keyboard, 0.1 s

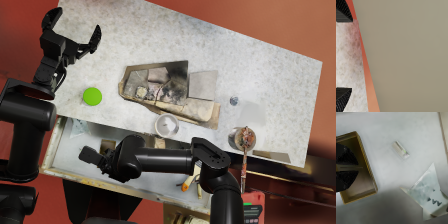R -18 1053 -159, -15 98 8, 47 0 88, 10. L -91 758 313, 34 29 90, 93 4 -36, 105. Camera 860, 23 97 3, 97 -23 0

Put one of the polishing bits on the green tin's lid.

R> d4 r10 s2 e1 z7
